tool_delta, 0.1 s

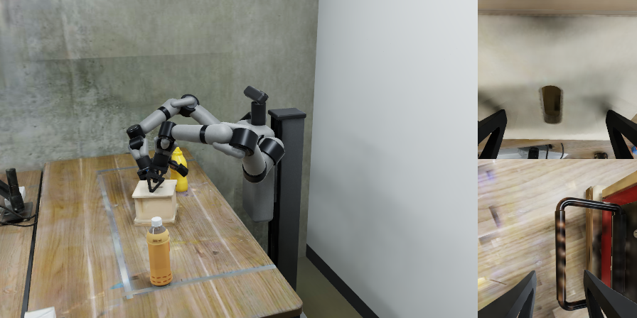R -341 759 1747, 38 91 -15, 1 -17 -99, 42. L -322 693 1616, -31 95 0, 3 1 -100, 89. Base. Camera 832, 0 34 94, 100 0 0

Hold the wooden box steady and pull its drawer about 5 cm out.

R499500506500500500501 L505501505500501500500
